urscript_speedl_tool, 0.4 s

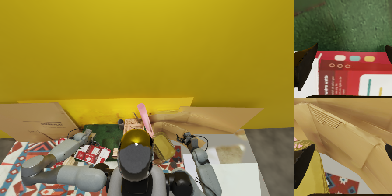R 309 1149 504, -18 57 80, 98 0 22, 92. L -498 1316 469, 5 98 21, 96 1 -29, 89. Camera 1322, 0 79 62, 100 0 0

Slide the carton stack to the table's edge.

speedl(in_tool([0.000, 0.000, 0.000, 0.00, 0.00, 0.00]), a=5) # right
rq_move(0) # right
speedl(in_tool([0.007, -0.012, -0.002, 0.02, 0.00, 0.01]), a=5) # left
rq_move(6) # left
